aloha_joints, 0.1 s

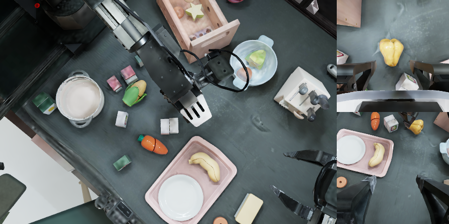R joints -14 -39 56 36 35 -51, -4 -176 191, -17 70 -70, 97 26 2, 62. L joints -4 16 16 11 57 -85, 2 73 57, 16 -3 -99, -26 -97 -1, 63. Camera -107 17 731, 9 9 -99, 66 -75 -1
[-0.065, 0.272, 0.280, 0.198, 1.002, -1.491, 1.00, -0.252, -0.682, 0.969, 0.624, 0.608, -0.896, 0.99]

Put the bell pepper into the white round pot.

[-0.049, 0.294, 0.303, 0.204, 0.963, -1.498, 1.00, -0.253, -0.666, 0.964, 0.631, 0.608, -0.893, 1.00]
